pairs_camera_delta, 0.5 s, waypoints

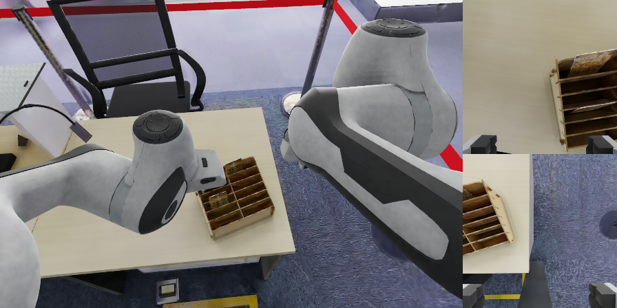R 201 16 516, 3 59 80, 100 -9 3, 78. L -115 95 592, -4 48 88, 97 -18 14, 66. Camera 739, -1 -59 -81

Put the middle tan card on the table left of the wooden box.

L: position x=+74 y=+14 z=+55 rotation rx=+6.5 ry=-6.1 rz=-6.8 grip=+3
